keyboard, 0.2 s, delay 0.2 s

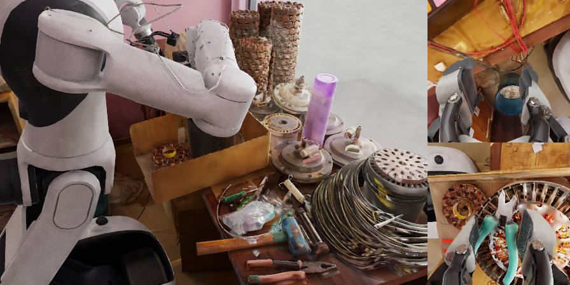R -65 529 1010, -20 90 40, 93 4 38, 47. L -222 594 1416, 38 92 -3, -14 2 -99, 48. Camera 720, 0 57 82, 100 1 0

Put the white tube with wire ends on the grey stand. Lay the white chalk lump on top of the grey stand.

R> r3 z17 L> a6 f4 w27 k1 q2 x4
